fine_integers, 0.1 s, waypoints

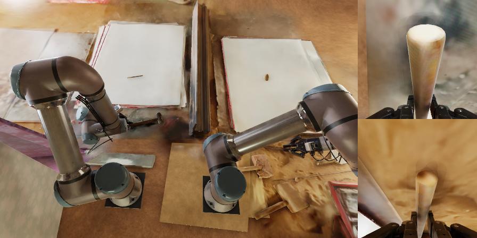R 298 -641 17, 9 74 -66, -99 13 0, 18. L 403 290 24, 23 -63 -74, 94 33 1, 26. Camera -179 -40 1082, 52 3 -85, 5 -100 0
29834,-64072,1692,-15922,18090,7184,1809,40296,29047,2408,14353,20283,-5441,2616

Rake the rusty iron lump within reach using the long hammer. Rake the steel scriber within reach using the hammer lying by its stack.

29734,-64261,1240,-15880,18199,7133,6,40217,29117,2231,14358,20289,-5437,0
